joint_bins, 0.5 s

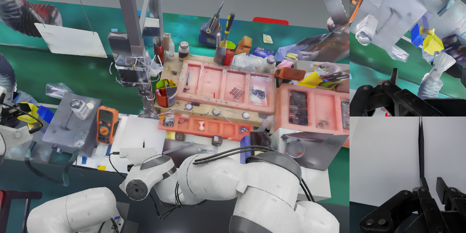R joints 67 28 2 -121 -62 153 -67, 251 212 45, 46 12 -88, 17 -98 -4, 19. L joints 25 -64 16 -154 15 118 -3, 244 600 424, 38 26 -89, -57 82 0, 87. Camera -12 38 1136, 42 6 -90, 15 -99 0

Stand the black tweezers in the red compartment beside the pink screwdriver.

128 135 129 133 128 126 127 57 128 128 128 128 128 128 128 254
